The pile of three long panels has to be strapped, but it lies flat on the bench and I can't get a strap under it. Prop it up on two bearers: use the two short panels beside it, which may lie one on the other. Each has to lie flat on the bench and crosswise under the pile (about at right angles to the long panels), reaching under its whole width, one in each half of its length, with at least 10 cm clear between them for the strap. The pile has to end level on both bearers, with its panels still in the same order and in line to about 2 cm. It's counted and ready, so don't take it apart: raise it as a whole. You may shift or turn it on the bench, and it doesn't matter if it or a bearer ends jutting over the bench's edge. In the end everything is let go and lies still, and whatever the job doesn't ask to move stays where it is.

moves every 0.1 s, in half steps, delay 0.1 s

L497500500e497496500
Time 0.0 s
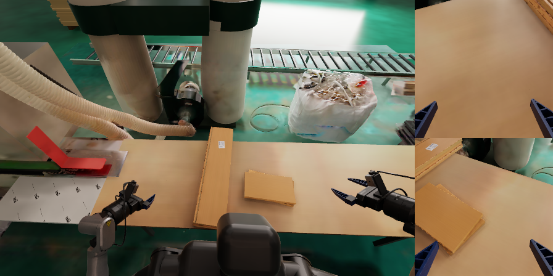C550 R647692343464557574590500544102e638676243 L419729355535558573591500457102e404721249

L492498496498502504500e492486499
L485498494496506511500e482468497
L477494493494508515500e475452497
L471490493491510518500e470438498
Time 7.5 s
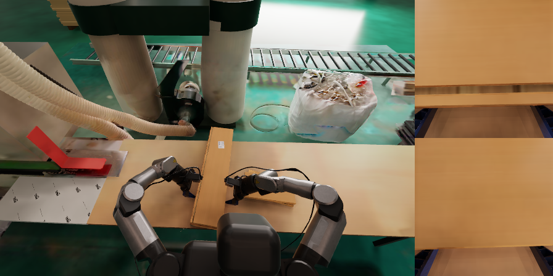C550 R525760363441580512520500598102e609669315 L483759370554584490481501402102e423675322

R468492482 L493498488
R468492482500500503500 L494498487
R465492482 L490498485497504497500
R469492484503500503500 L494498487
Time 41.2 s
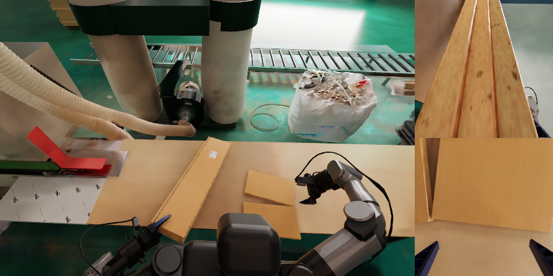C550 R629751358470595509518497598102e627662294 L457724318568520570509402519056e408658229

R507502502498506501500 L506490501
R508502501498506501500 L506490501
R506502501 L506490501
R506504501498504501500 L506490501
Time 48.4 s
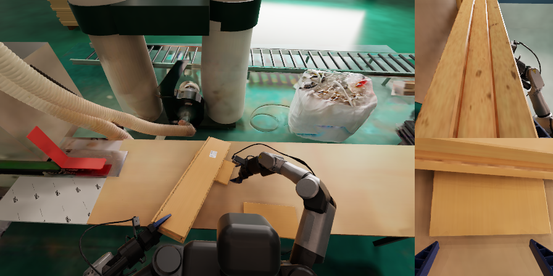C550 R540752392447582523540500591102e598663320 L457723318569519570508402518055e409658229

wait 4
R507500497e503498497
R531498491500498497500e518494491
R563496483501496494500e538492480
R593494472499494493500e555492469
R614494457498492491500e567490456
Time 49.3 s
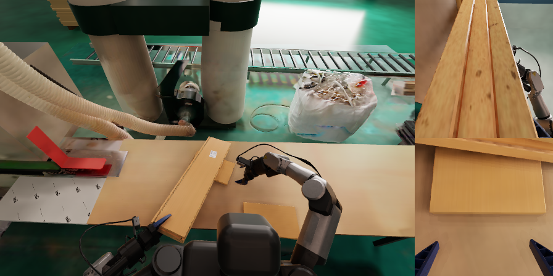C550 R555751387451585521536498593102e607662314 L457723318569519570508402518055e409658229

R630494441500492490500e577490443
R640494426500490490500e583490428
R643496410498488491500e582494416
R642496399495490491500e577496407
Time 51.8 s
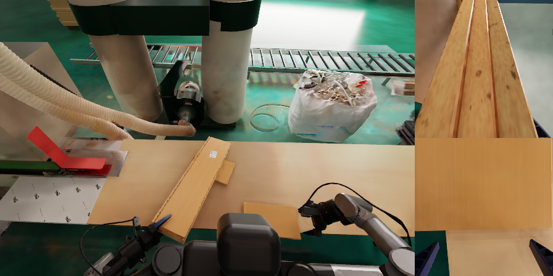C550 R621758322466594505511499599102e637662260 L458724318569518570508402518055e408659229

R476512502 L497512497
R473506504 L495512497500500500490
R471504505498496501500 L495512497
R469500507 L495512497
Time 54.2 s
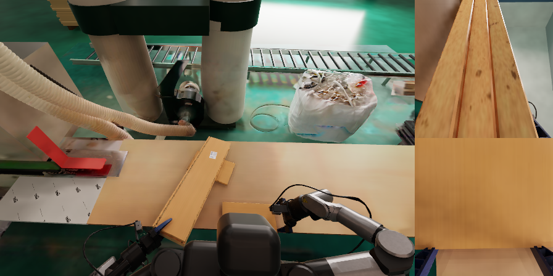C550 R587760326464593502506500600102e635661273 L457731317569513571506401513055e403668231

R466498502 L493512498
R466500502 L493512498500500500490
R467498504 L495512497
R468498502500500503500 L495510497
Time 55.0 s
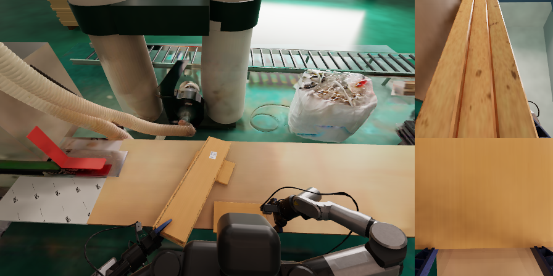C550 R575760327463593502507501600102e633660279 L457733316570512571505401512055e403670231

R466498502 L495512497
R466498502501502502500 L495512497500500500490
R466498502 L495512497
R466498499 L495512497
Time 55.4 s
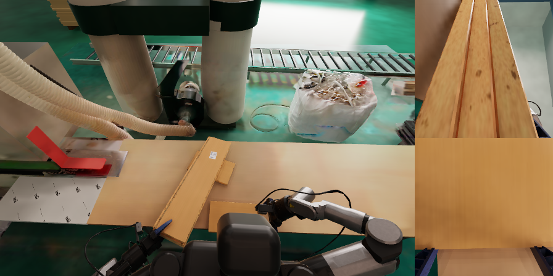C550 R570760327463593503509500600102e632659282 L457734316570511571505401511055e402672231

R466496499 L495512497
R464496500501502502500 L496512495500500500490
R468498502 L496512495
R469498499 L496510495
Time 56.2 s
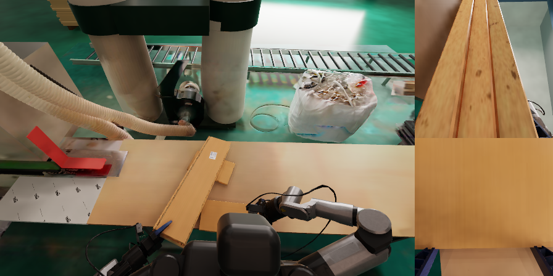C550 R558760327462592505513500599102e628658290 L457737316570509571504401509055e401675232

R468498498501502502500 L495512497
R467498501 L495512497500500500490
R466498499500502503500 L495512497
R466498499501502502500 L496512495
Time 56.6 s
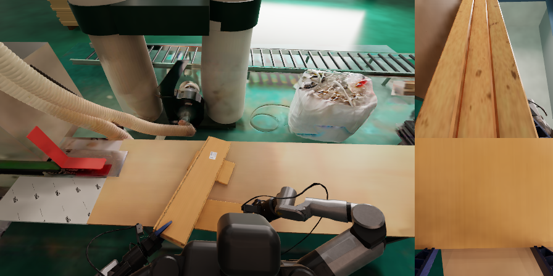C550 R552760327462592506516500599102e625657294 L457738316570509571504400508055e401676232

R466498499501502502500 L496510495
R463496499500502503500 L496512495500500500490
R463496499501504502500 L496512495
R465498498 L497512497
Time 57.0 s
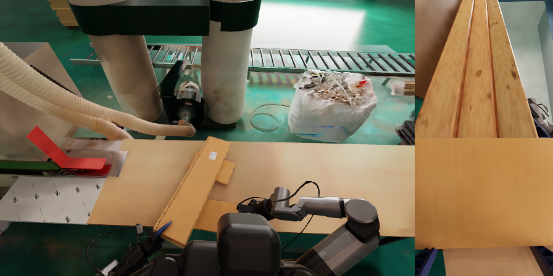C550 R546760326462592508519500598102e622656298 L456739316570508571503400508055e401678232

R469498497500500503500 L497510497
R469498499500502503500 L496510495500498500490
R466498502501504502500 L498512494
R463496499501504502500 L496512495
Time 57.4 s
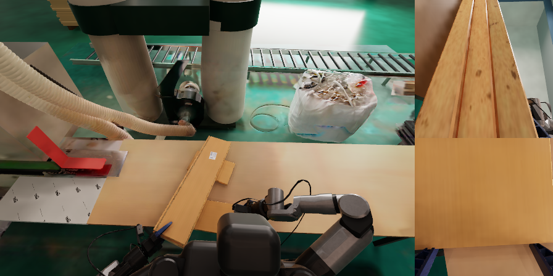C550 R541760326462592509523500597102e618656302 L457740315570507571503400507055e401679232

R465496498 L495510497
R465498498500502503500 L495512497
R466498499 L495512497500500500490
R467498501501504502500 L496512495
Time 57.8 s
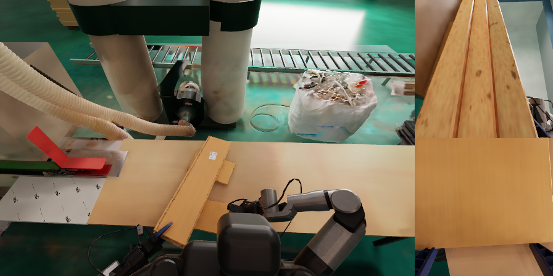C550 R535760326461592510526500597102e613655307 L456741315570506571503400506055e401680232

R466498502 L496510495
R466498499501502502500 L496510495
R467498501500504503500 L496512495
R467498501498504501500 L496512495500498500490
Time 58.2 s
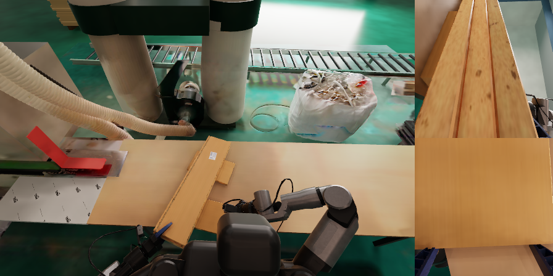C550 R529760327461591512529500596102e608655310 L456742315570506571503400506055e400682232

R467498501 L496512495
R468498502501502502500 L496510495
R467498504501504502500 L496510495
R466500502501504502500 L496512495
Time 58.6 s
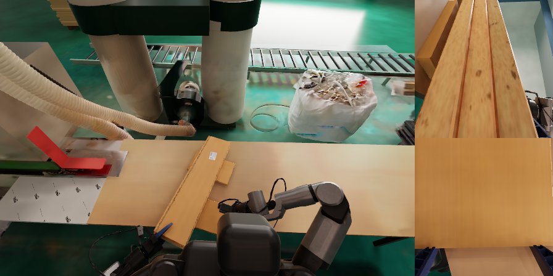C550 R523760327461591513532500595102e603656314 L456742315570505571502400505055e400683231

R466498502501504502500 L496512495500500500490
R467498501500504500500 L495512497
R468498502501504502500 L497510497
R467498504500504503500 L497510497
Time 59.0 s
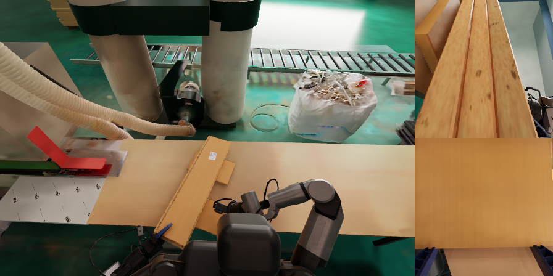C550 R518760328462591515536499593102e598656317 L456743315570504571502400504055e400684232

R468500502 L496510495
R468500502501504502500 L496512495
R468500502501506502500e481522515 L498512494500500500490
R470500501e486524514 L498512494
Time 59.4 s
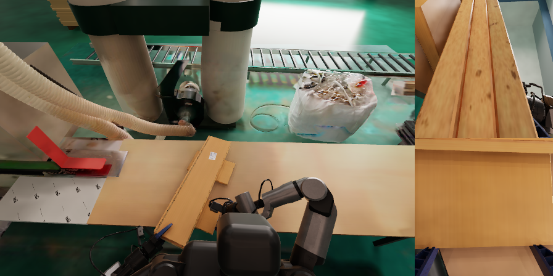C550 R512760329462591517539499592102e594658319 L456744315570504571502400504055e400685232

R473498501498504501500 L499510496
R477498500 L499508496
R487492497 L496508495
R497486497e514508499 L496510495
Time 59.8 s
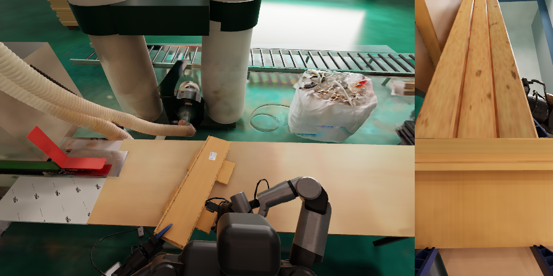C550 R509759329462591517540499592102e592660321 L456745315570503571501400503055e400687231

R503484497e519510498 L499510496
R501488494 L499510496
R502490496 L499508496
R502490496 L498508494
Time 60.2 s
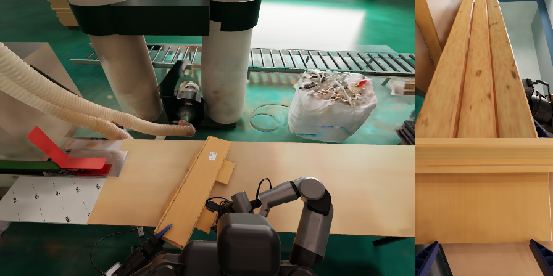C550 R510757329462591517540500592102e594660320 L456745315570503571501400503055e400687231

R503488497 L498510494500500500490
R502490496 L498510494
R502490499 L499508496
R502490496 L499506496
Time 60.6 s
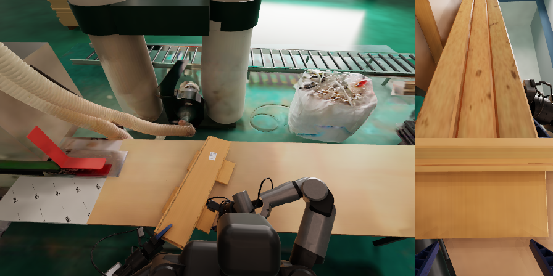C550 R511755328462591517540500592102e595660320 L456746315570503571501400503055e401688231

R500490497e513506497 L499506496
R502490496e513506497 L499506496
R502490496 L499508496
R502492496 L499508496
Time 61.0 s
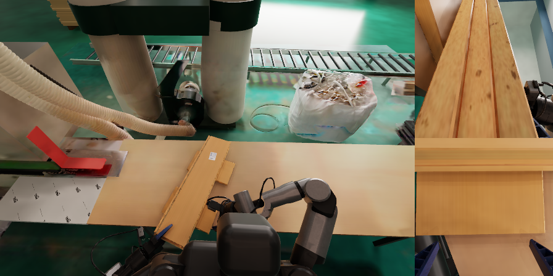C550 R511753328462591517540500592102e597659319 L456746315570502571501400502055e401688231

R500490497 L499508496
R502490496 L499506496
R500494500 L499506496
L499506496
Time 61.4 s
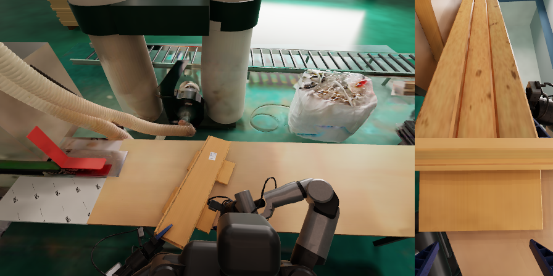C550 R512752328462591517540499592102e598659318 L456746315570502571501400502055e401689231

L499506496
L499506496
L499506496
L497506497
L497506497
L499506496
L499506496
L499504496
L497504497
L497504497
L497504497
L497504497
L497504497
L499504498
L499504498
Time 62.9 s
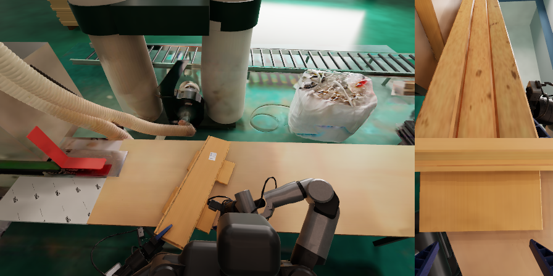C550 R512752327462591517540500592102e599658318 L456746315570502571501400502055e401689231

L499504498
R508492501 L499506498
R515484503 L499510498
R516480507 L499512498500498500490
R516480507 L499512498
R519480508 L500510500501500502490
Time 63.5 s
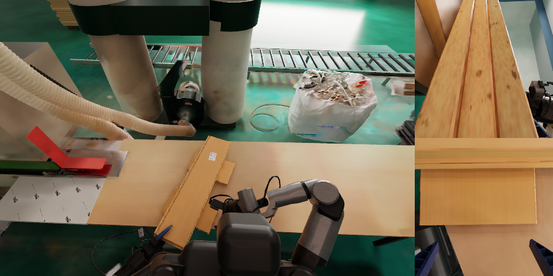C550 R515749328462591516540500592102e601657316 L456747314570502572501400502055e401690231

R518482509 L500508500
R512488506 L500508500
R511488504 L500508500
R514486504 L500508500502500499490
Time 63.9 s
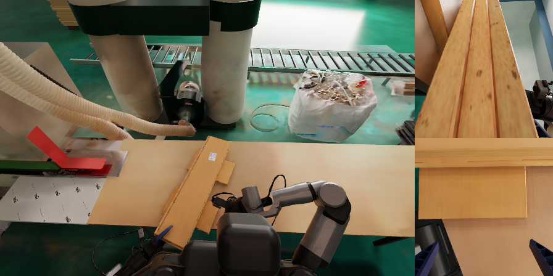C550 R518746329462591516540500592102e604656313 L456748314570501571501400501055e401691231

R513486507 L500508500
R508492504
R508492504
R510492502 L500502500
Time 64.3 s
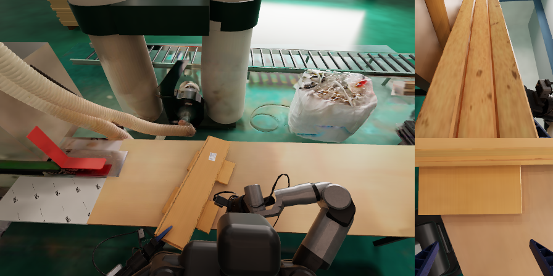C550 R519744329462591517540500592102e606655312 L456749314570501571500400501055e401692231

R509490505 L500504500
R509492505 L500504500
R509492505
R508492504 L500504500
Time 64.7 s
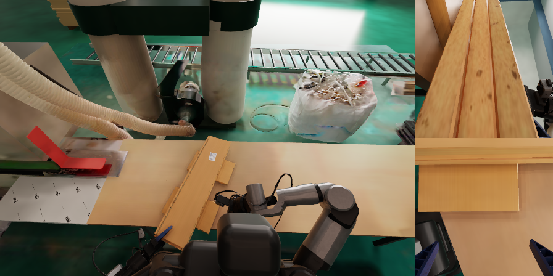C550 R520743330462591517540500592102e608654311 L456749314570501571500400501055e401693231

R508492504 L500504500
R508492504 L500504500
R508492504 L500504500
R508492504 L500504500
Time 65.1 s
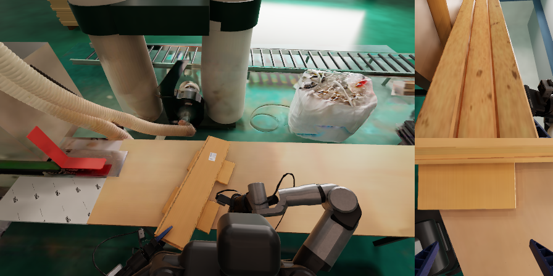C550 R521742330462591517540500592102e609654309 L456750314570501571500400501055e401693231

R508492504 L500504500501498502490
R505496503 L500506500
R503498503 L498508501
R503498503 L500510503
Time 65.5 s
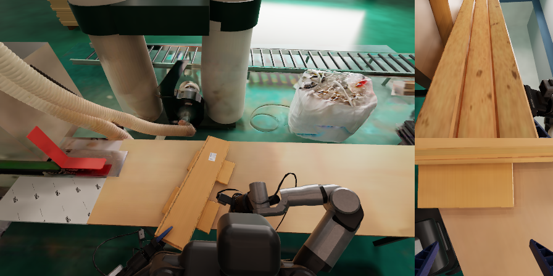C550 R522741330462591517540500592102e610654309 L456750314570500572500400500055e401694231

R503498503 L500508503
L500508503500500500540
L498510501498500501540
L497514500497500503540
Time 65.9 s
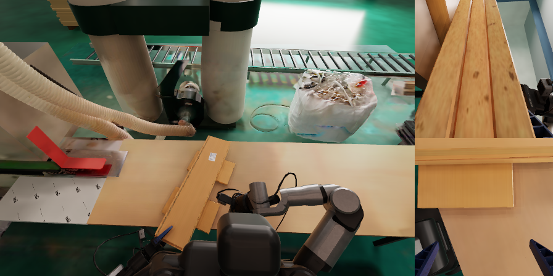C550 R522741330462591517540500592102e610654309 L456750314570498571498400498082e401695231

L496516498495500504520
L497514500495500504506
L497514500
L497514500
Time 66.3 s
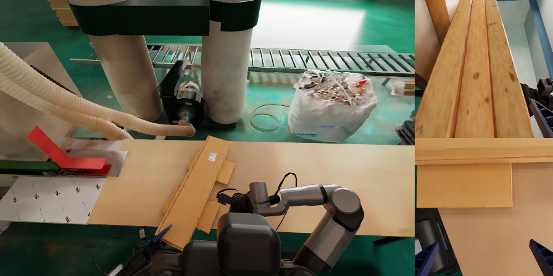C550 R522741331462591517540500592102e610654309 L456750314570498571498400499101e401695231

L496514498
L496514498
L497510500
L497510500
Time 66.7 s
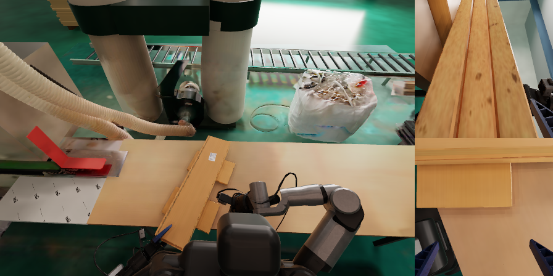C550 R522741331462591517540500592102e610654309 L456750314570499571499400499101e401695231

L496510498
L496510498
L497510500
L499508498
L499508498
L499508498
L496510498
L496510498
L499508498
L499506498
L499506498
L499506498
L499506498
L499506498
L499504498
hold
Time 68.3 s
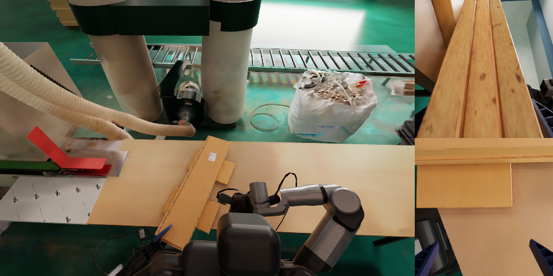C550 R522741331462591517540500592102e610654309 L456751314570500571500400500101e402695231

hold
L487504493503498500500e505504493
L457508473e514508479
L429512444503498500500e524510463
L416516424e530508458
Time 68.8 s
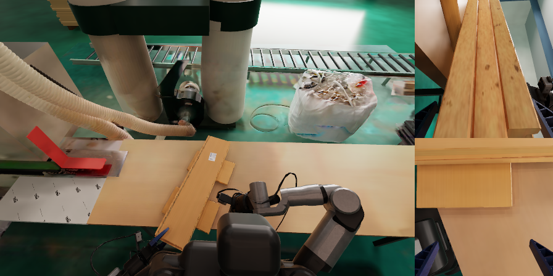C550 R522741331462591517540500592102e610654309 L448752308570498571499400498101e404696228

L426516418497498503500e528508462
L452510441e520502474
L478504476e510502490
L495500497
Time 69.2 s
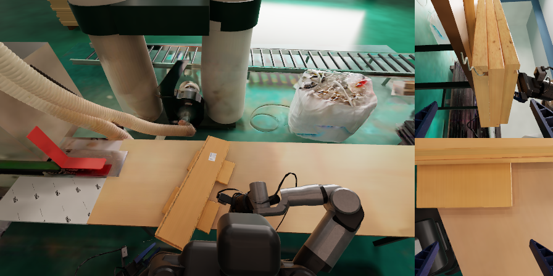C550 R522741331462591517540500592102e610654309 L438755296570500572500400500101e408697222

hold
hold
hold
hold
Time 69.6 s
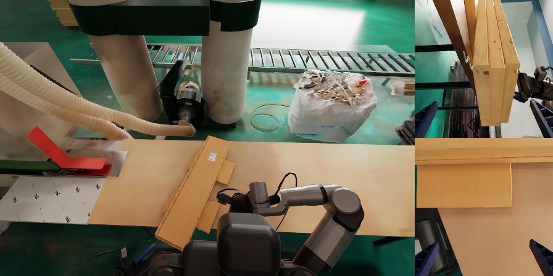C550 R522741331462591517540500592102e610654309 L438755296569500572500400500101e408697222

hold
hold
hold
hold
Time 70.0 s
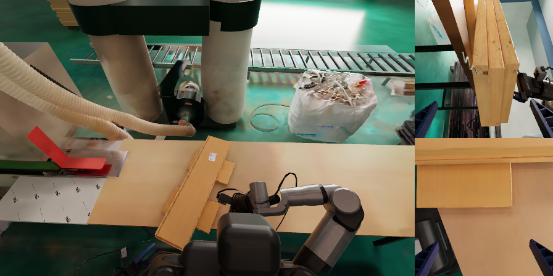C550 R522741331462591517540500592102e610654309 L438754296569500572500400500101e408697222

hold
hold
hold
hold
